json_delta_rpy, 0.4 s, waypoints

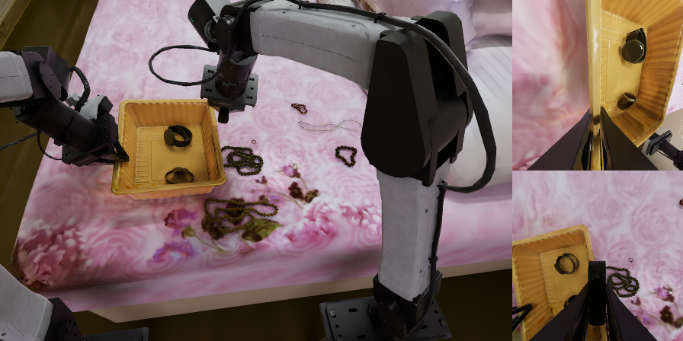R 419 -10 139, 39 11 -91, -12 -98 -17, 21. L 346 206 79, 18 -39 -90, 7 -91 40, 11. Camera -69 21 561, 59 -14 -79, -14 -99 7

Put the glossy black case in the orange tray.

{"right": {"position": {"x": -26.4, "y": 115.6, "z": -22.3}, "rotation": {"roll": 1.8, "pitch": 2.2, "yaw": 18.9}, "grip": 0.18}, "left": {"grip": 0.07}}
